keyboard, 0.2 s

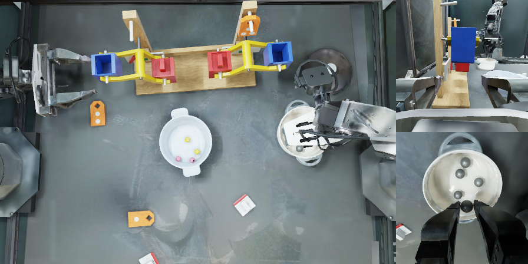R 235 776 81, 4 100 0, 98 -4 20, 17. L -239 743 205, 99 -5 9, 9 -3 -100, 59. Camera 857, -1 99 12, 100 1 0

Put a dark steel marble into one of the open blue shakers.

R> a8 r20 w15 i2 q1 x17
